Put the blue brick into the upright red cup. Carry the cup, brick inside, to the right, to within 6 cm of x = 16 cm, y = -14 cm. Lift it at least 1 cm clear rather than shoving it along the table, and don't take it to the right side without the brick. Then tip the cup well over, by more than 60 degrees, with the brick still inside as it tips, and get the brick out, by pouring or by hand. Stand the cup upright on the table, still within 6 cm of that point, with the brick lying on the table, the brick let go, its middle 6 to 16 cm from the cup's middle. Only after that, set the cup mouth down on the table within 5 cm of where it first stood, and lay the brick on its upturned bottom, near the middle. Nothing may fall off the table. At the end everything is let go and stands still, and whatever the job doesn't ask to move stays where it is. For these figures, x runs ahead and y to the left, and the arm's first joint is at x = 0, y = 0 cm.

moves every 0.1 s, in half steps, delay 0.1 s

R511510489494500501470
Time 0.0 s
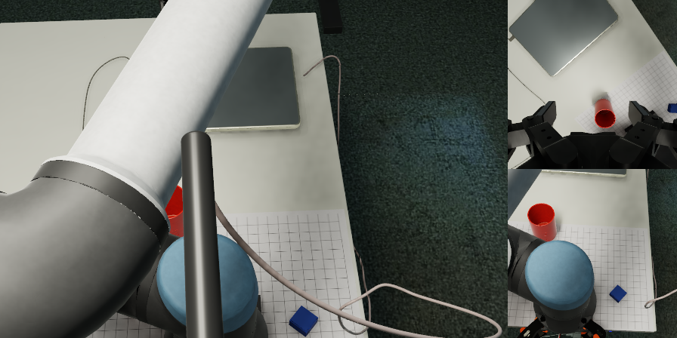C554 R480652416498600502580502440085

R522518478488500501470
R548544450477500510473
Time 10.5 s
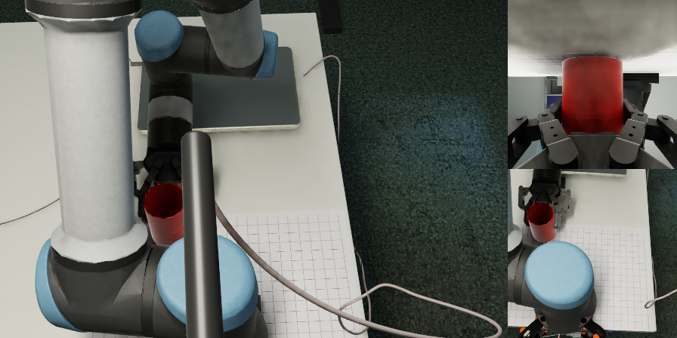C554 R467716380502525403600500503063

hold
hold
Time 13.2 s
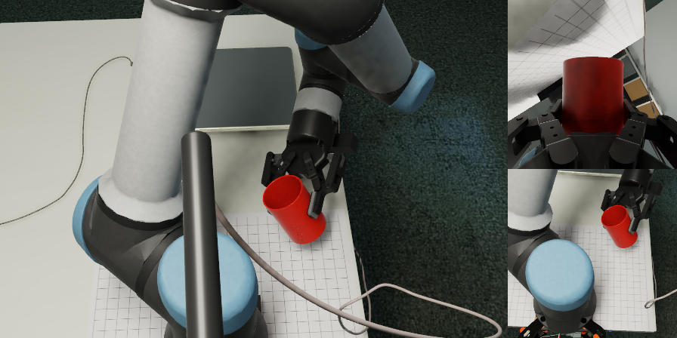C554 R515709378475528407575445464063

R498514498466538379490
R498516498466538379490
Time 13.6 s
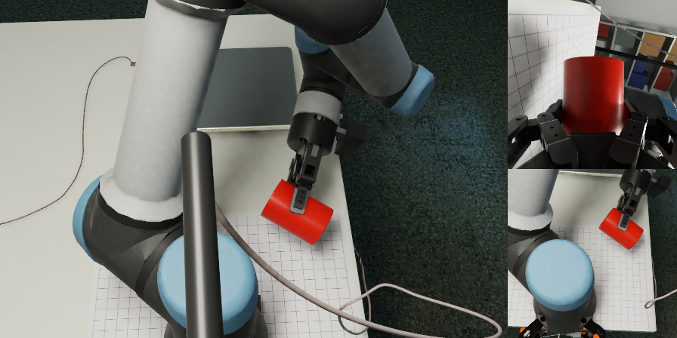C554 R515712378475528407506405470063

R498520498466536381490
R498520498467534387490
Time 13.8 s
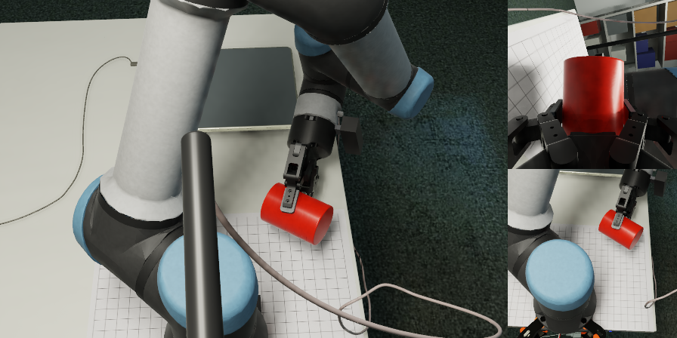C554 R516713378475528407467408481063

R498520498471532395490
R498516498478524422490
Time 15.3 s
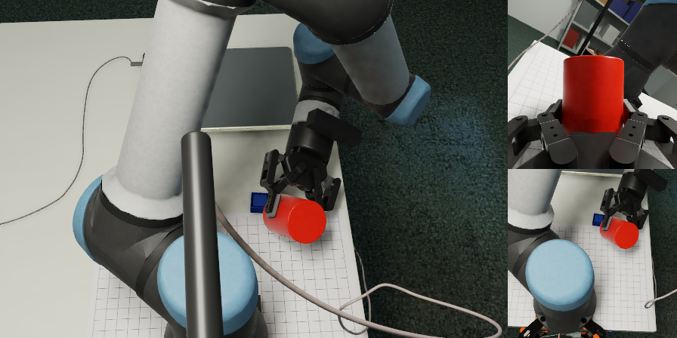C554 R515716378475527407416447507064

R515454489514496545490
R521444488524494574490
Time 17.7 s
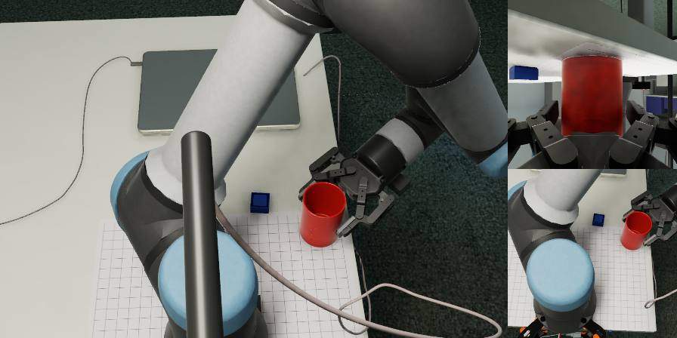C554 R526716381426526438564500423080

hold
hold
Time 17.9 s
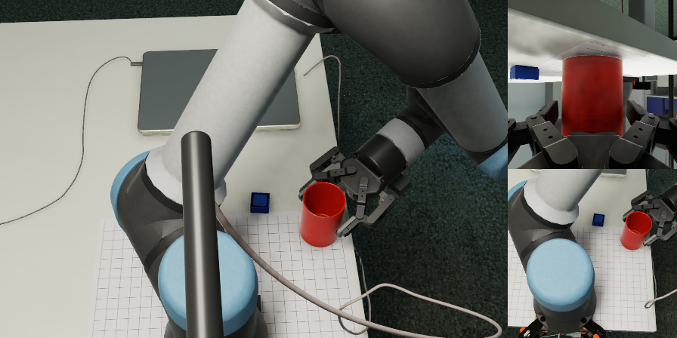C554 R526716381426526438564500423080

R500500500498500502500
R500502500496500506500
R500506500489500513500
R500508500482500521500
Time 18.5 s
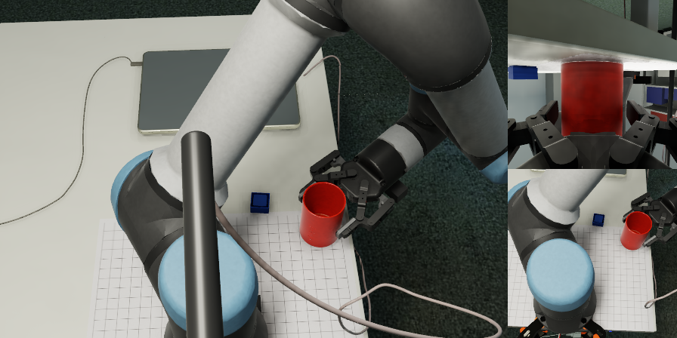C554 R526717381424514437564500423080

R500508500484498519500
R500506500489498513500
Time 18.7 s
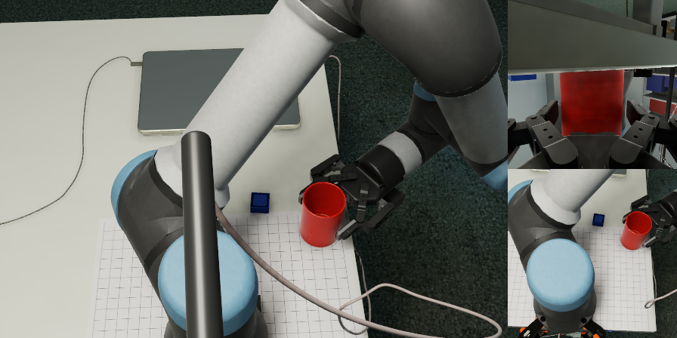C554 R526718381423505436564500423080

R500504500496500506460
R500500502498500502460
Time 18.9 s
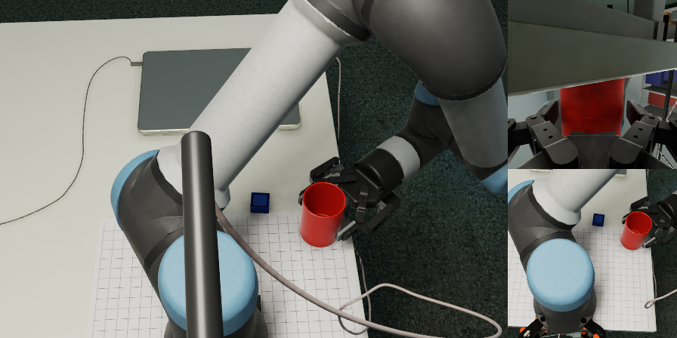C554 R526718381423500436564500423078

R500498502500500500460
R500498502500500500460
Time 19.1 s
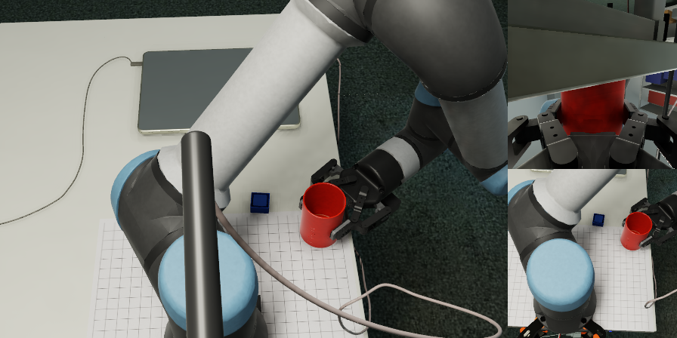C554 R526718381423500436564500423063

R500498500500500500460
R502498500500500500460
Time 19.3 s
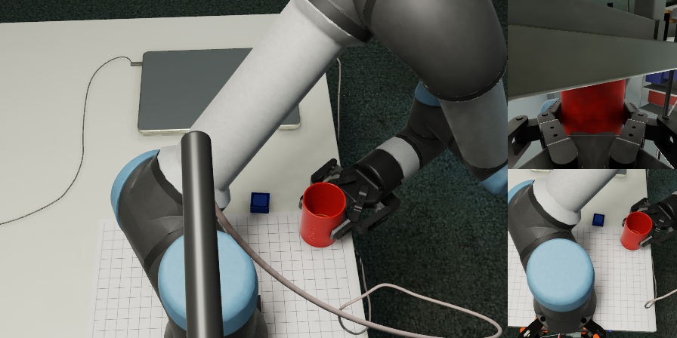C554 R526718381423500436564500423063

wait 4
R500484500498500496490
R498468502497498492490
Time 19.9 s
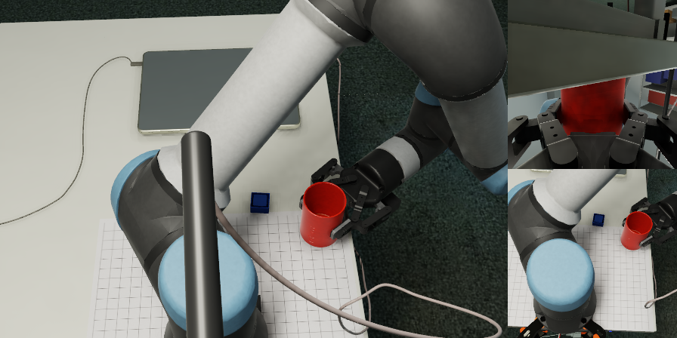C554 R526717381423500436564500423063

R488432503478492470490
R479406506462484451490
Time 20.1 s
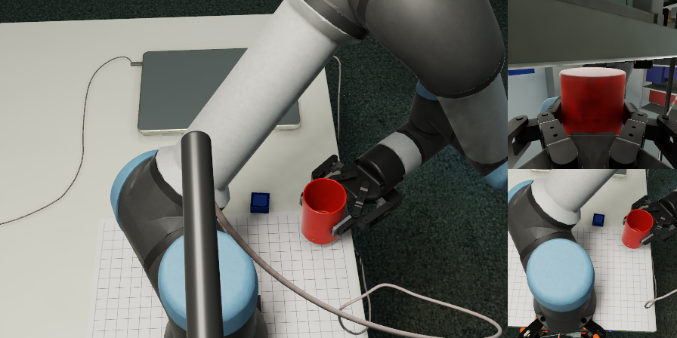C554 R526714381424501435565496424063

R463408511442476425490
R453428514433468412490
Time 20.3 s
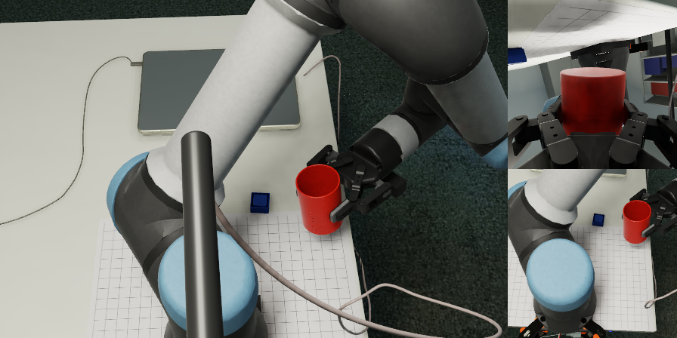C554 R524705382428505431566475429063

R443460515432466402490
R443474515434464398490
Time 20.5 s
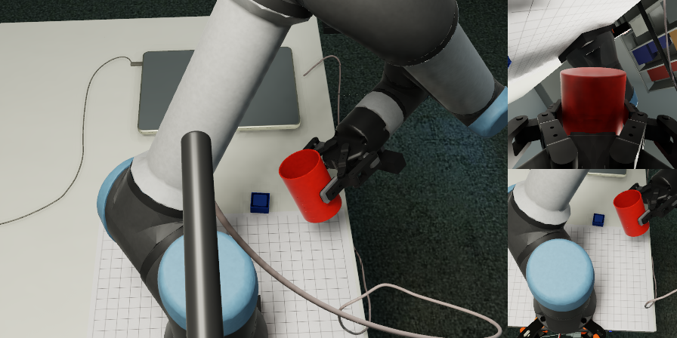C554 R519700383437509423560443444063

R439490515444466395490
R437494515449464391490
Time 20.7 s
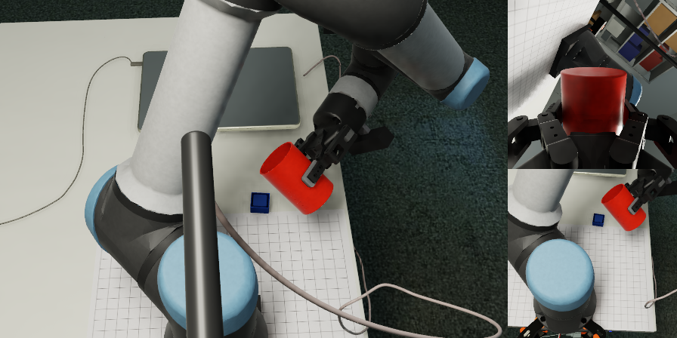C554 R514698385449511415543417464063

R431500510459462388490
R429502506465460387490
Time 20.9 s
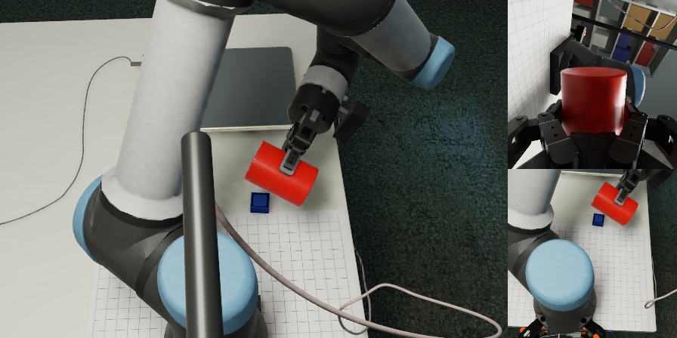C554 R509697386463512408515403481063

R422506500477458386490
R416508495485456386490
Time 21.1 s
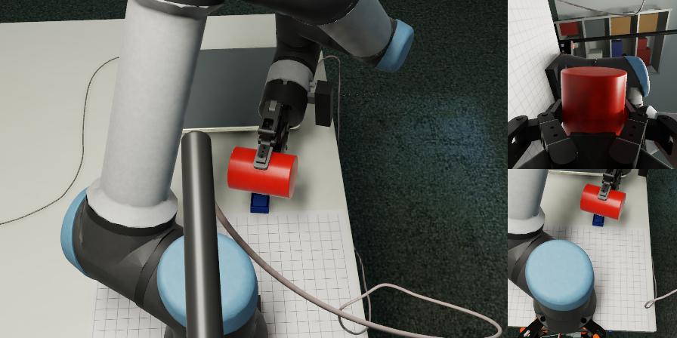C554 R502698387480512403482402491063

R407514488495450385490
R403516482503448388490
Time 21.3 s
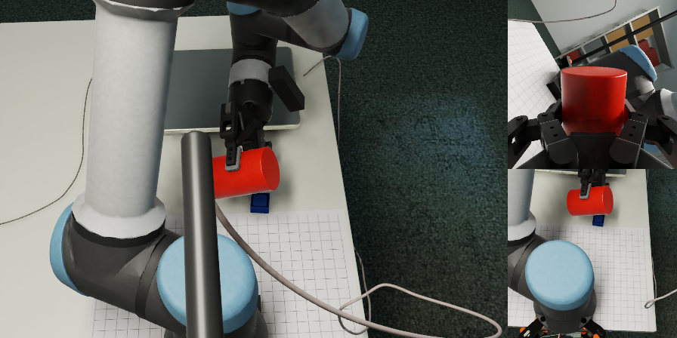C554 R495698386498512401449414490063

R398526477515444391490
R396532475523442394490
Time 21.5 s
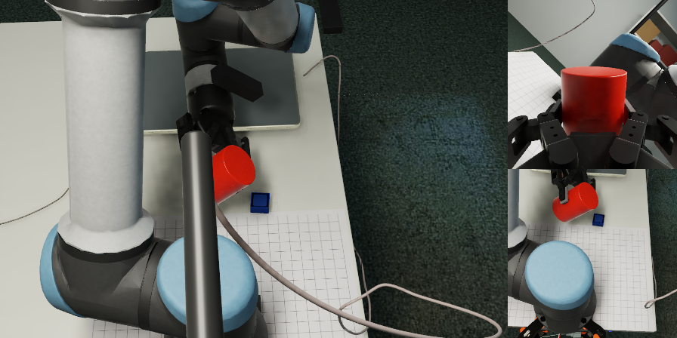C554 R486700385519511402426437478063

R408552476530448406490
R421564479533456418490
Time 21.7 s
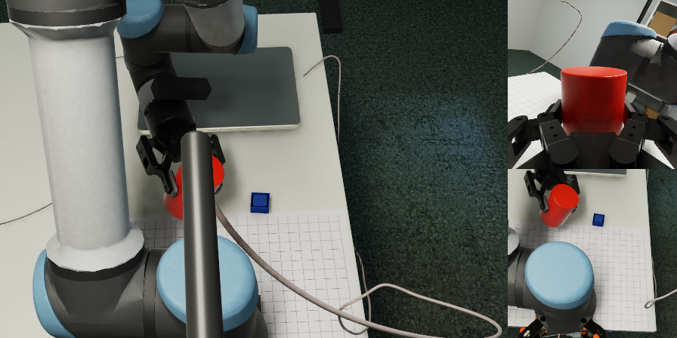C554 R477702383540509409415466460063

R455562486524474450490
R477550492514486471490
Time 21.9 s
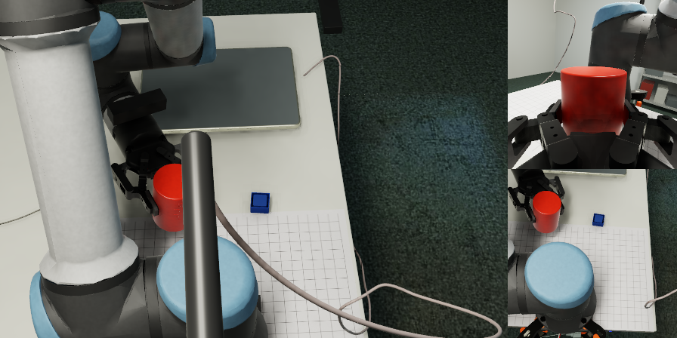C554 R471708381553507415416491447063

R496528498505498492490
R498514498
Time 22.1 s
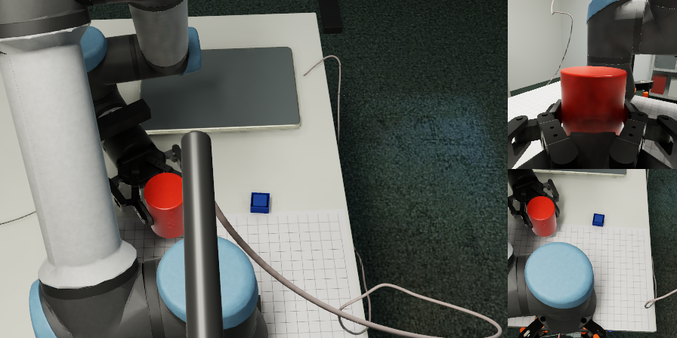C554 R469712381556507417417499444063

hold
hold
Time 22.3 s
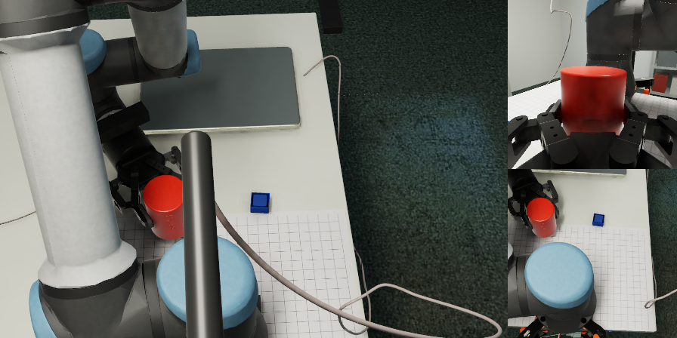C554 R469713381556507417417500444063

R500508498
R500512498
R500518498
R500520498
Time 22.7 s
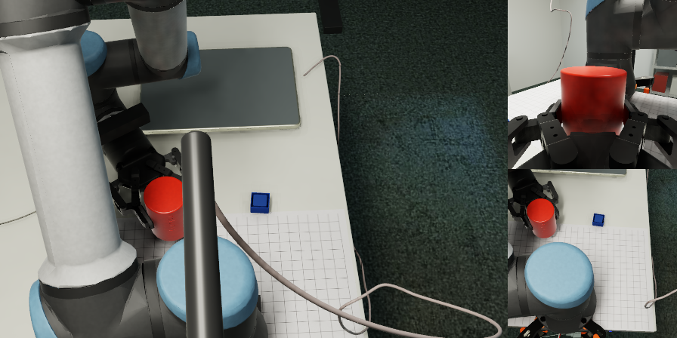C554 R469714381556507417417500444063

R500520498
R500518498
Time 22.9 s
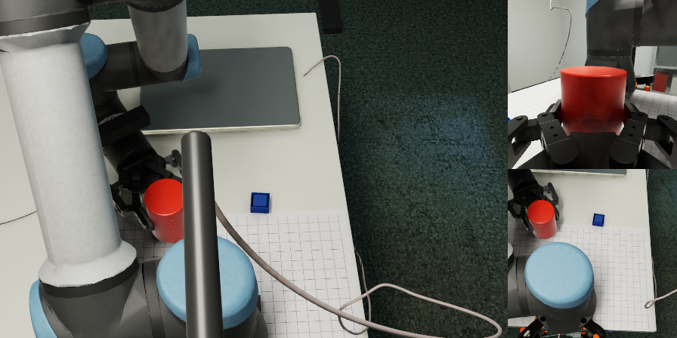C554 R469715381556507417417500444063

R500512498498500500521
R500506498498500500521
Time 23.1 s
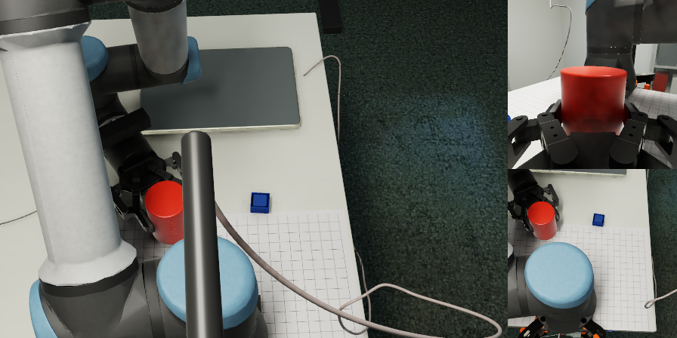C554 R469717381556507417417500444063

R500502498498500500521
R500502500500500500514
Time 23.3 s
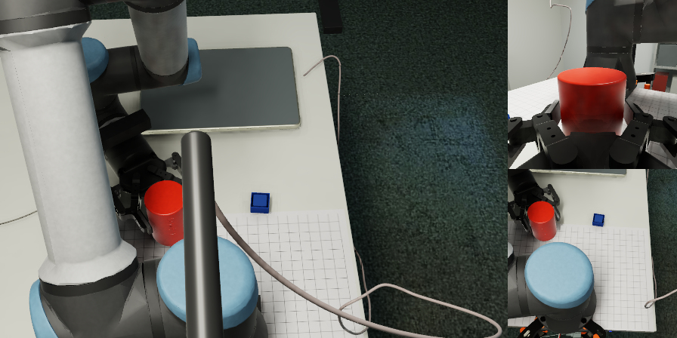C554 R469717381556506417417500444077

hold
hold
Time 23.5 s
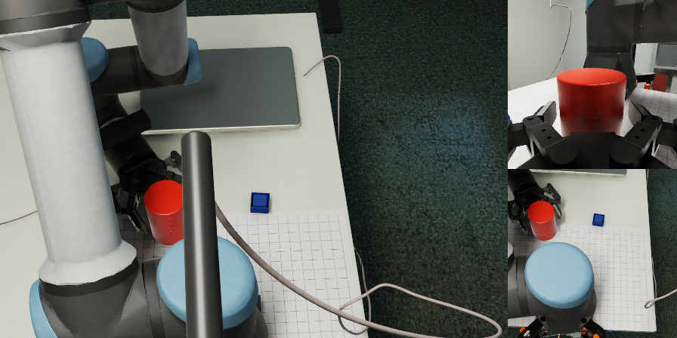C554 R469717381556506417417500444084

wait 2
R493492509
R486484521
R468458546506500504500
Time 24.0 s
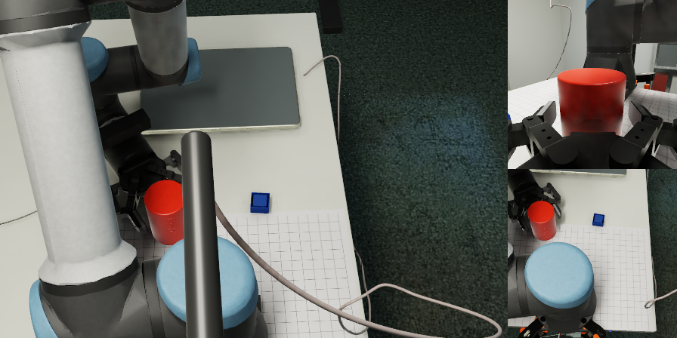C554 R468716381556506417417500444085

R457436563511500507500
R470408572531506519500
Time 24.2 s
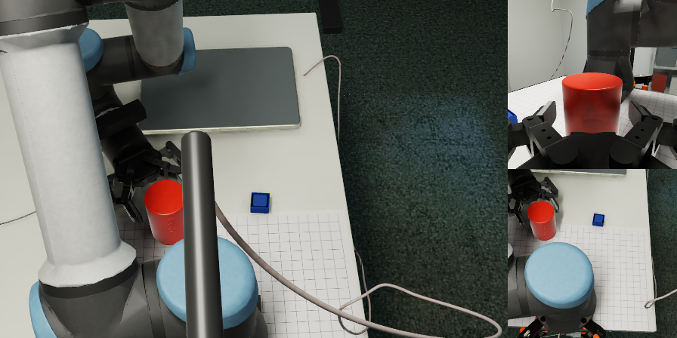C554 R466713386556508417417499444085

R494396570544514526500
R557422559554534529471
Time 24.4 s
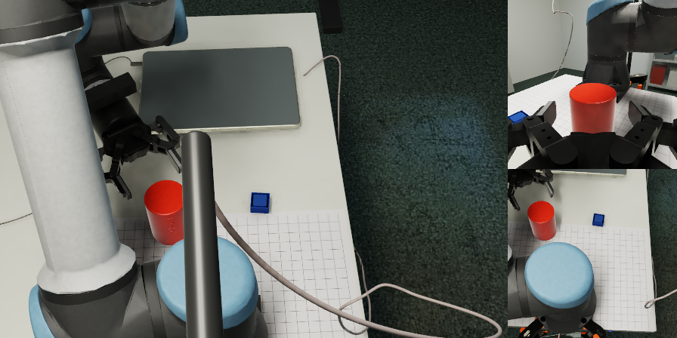C554 R463705392553519417416500446085

R604458551552548526471
R643496540549560520473
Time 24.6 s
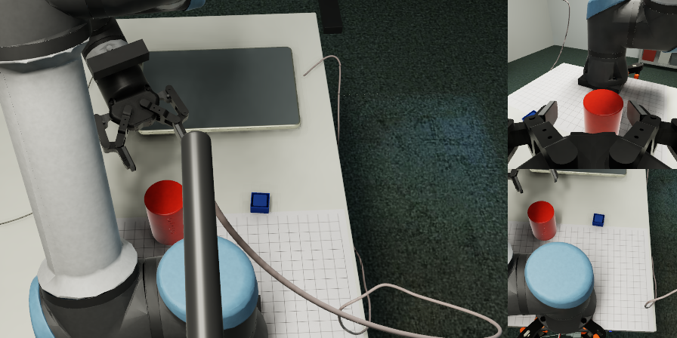C554 R468698397542537417411500455074

R646508536545558514489
R640534526542556507500
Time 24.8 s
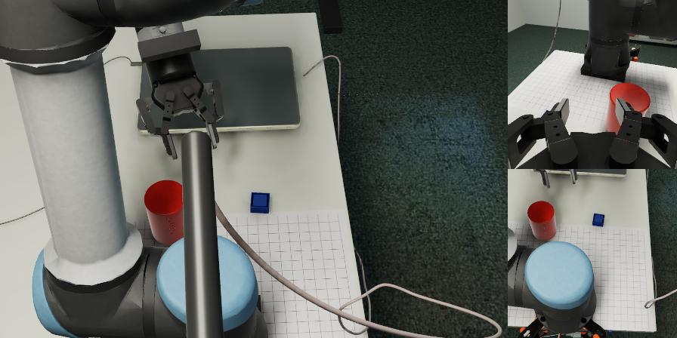C554 R481698401524551417404500472055

R635554517540554505500
R596572502530540502500
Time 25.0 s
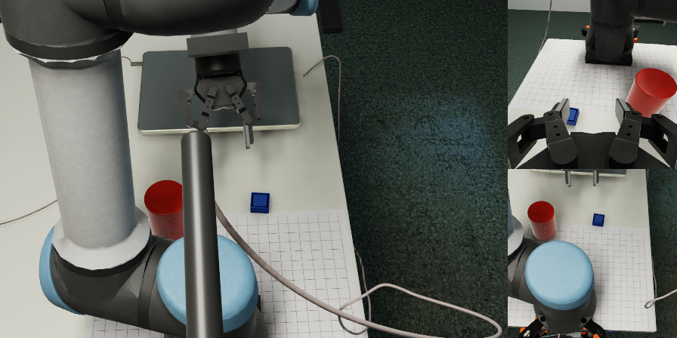C554 R494702403509562422401500489055

R563578493520526502500
R525566488508510499500
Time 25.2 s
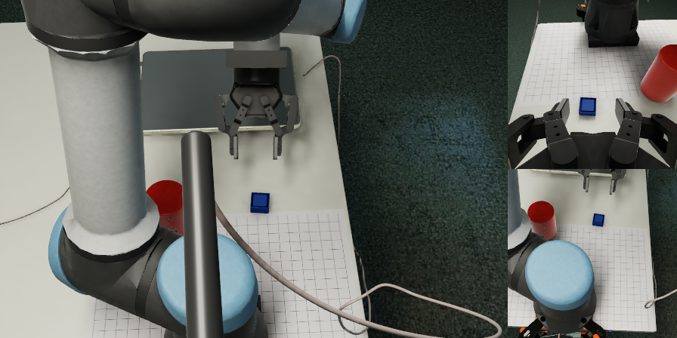C554 R502708404499569427400500502055

R513550489504506500500
R500524494
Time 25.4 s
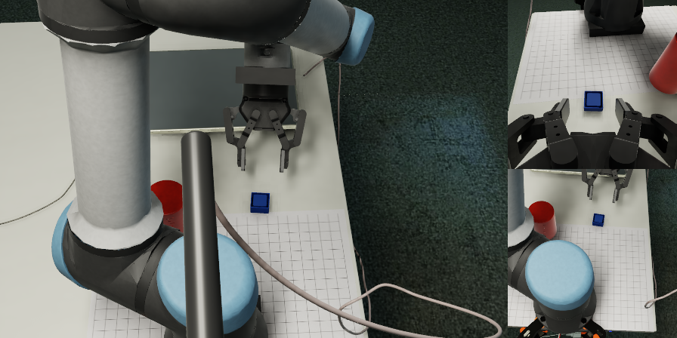C554 R505714403497571429400500505055

R500510496
hold
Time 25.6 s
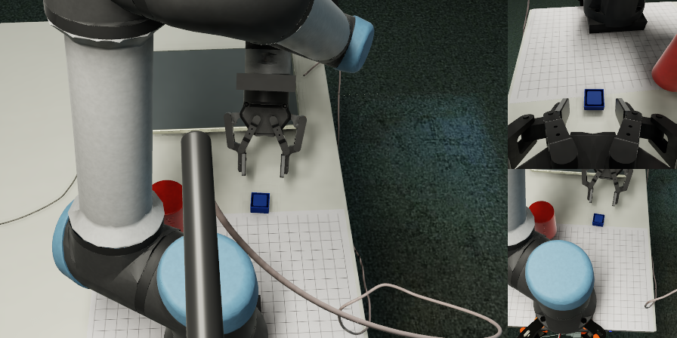C554 R505716402496571429400500505055

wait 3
R499510492
R497520484
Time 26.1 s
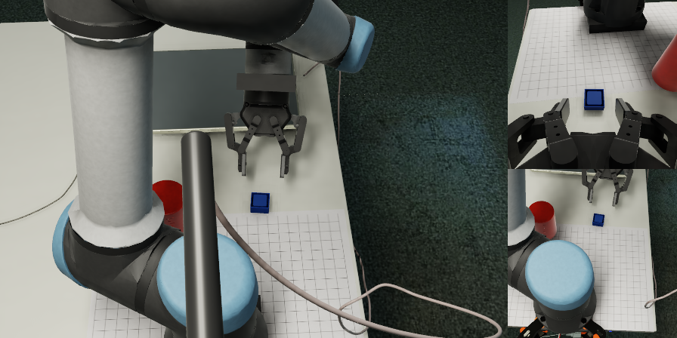C554 R505716402496571429400500506055

R494536471
R493546465500502500500
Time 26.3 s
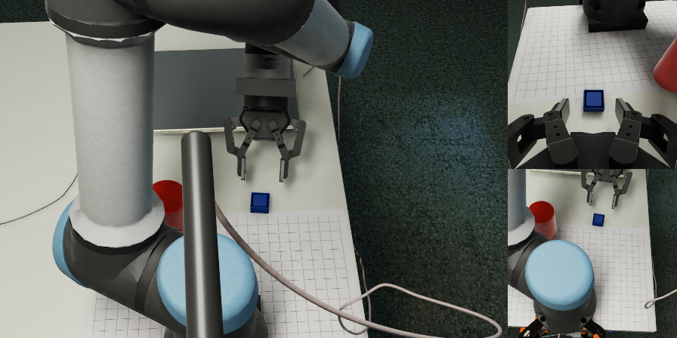C554 R504718401496571429400500506055

R495542467
R498530476
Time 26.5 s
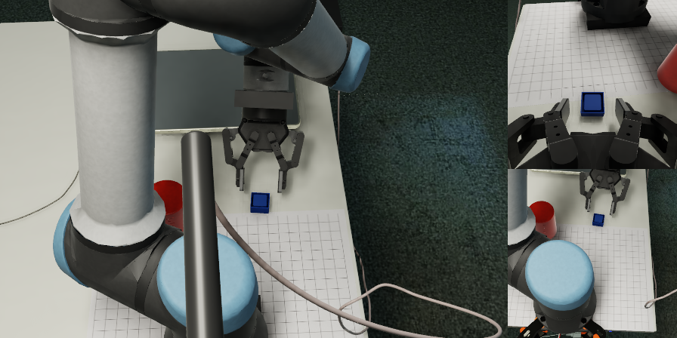C554 R504722398496571430400500506055

R501512488500502500460
R500504494500502500460
